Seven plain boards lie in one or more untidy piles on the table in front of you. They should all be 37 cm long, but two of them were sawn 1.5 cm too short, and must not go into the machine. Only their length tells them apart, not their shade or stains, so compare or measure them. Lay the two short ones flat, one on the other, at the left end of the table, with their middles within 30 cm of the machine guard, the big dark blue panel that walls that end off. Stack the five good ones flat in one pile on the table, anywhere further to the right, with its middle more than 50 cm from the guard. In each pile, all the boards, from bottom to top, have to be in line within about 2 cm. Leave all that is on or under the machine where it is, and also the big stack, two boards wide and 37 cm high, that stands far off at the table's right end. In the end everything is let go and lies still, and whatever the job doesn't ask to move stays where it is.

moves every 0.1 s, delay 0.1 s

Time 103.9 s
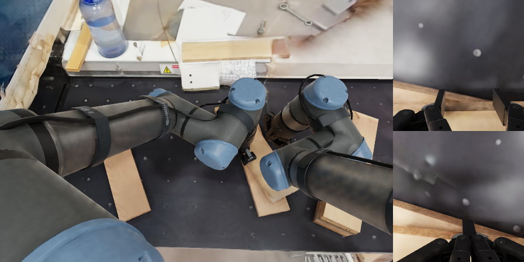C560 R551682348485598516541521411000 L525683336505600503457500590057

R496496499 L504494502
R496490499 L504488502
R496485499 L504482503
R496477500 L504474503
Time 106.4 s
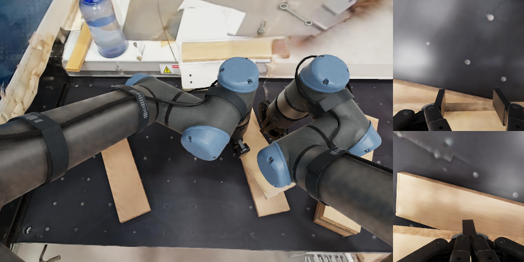C560 R542666347485598516541521411000 L516668335504600502457500590057

R448497495 L456495498
R445498494 L453495498
R443497495 L451495498
R443497494 L451495498
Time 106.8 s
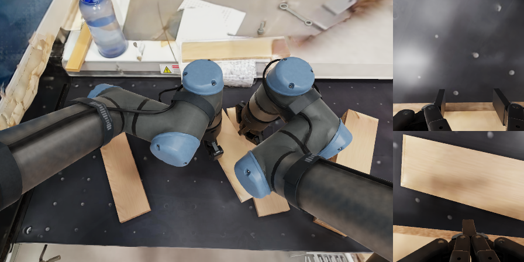C560 R525666345485598516541521411000 L499667333504600502457500590057

R443497494 L451496498
R442497493 L450496497
R442497493 L450496497500501499500
R442497493 L450496497
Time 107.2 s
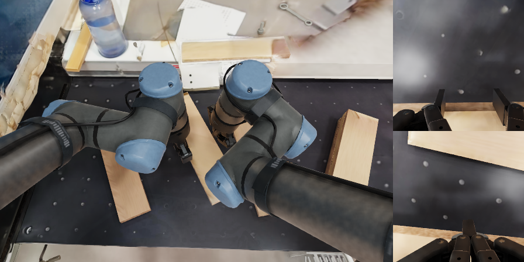C560 R506665343485598516541521411000 L480667331504600502458500591057

R443497494 L451496497
R442497493 L451496497
R442497493500500501500 L451496497
R442497493 L450497497
